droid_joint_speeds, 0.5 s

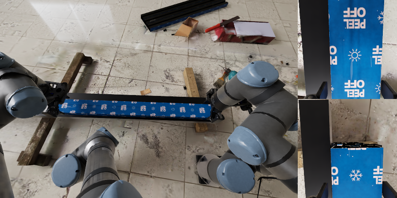R joints -50 -55 -134 -81 91 130, 271 -273 201, 0 1 -100, -100 0 0, 82. L joints -43 -57 -131 -81 91 136, 273 429 212, 0 2 -100, -100 0 0, 82. Camera 72 11 774, 41 1 -91, 3 -100 0

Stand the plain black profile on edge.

[-0.17, -1.04, 0.77, -0.31, 0.39, -0.23, 0.31, -0.69, -0.88, 0.66, -0.44, 0.29, -0.74, 0.32]
